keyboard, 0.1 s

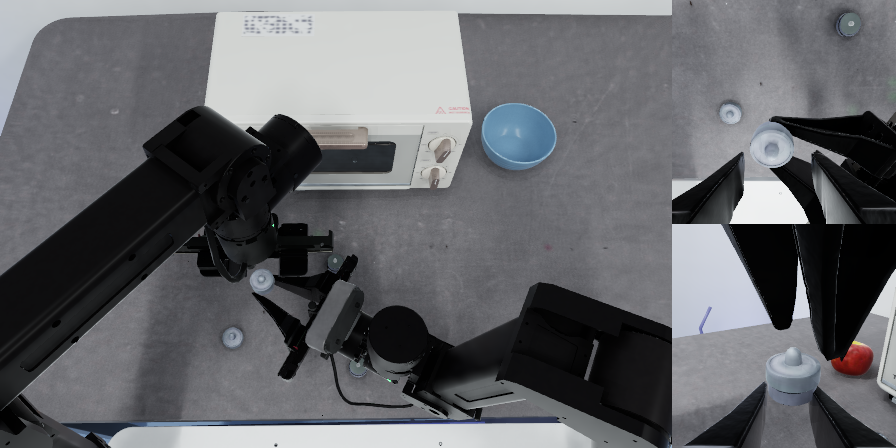R -89 644 224, -87 2 49, 49 0 87, 25. L -94 597 228, 0 100 0, 100 0 0, 41. Camera 779, -1 90 44, 100 1 0

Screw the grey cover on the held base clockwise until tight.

R> x25 L> a1 f4
